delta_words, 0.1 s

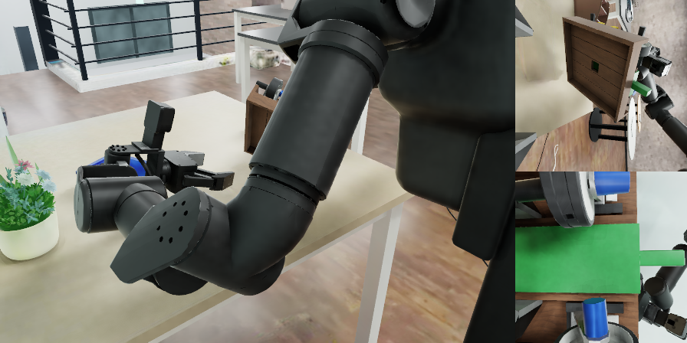R 70 394 914, -44 50 -75, -90 -29 33, 82. L -75 388 740, 76 25 60, 62 0 -78, 97. Camera 551, 0 47 88, 100 0 0

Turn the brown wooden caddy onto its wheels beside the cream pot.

R left 5 up 10 near 2 tipnear 8 cw 5 tipleft 3 close 41 L right 19 down 1 away 13 tipaway 5 tipright 7 open 1
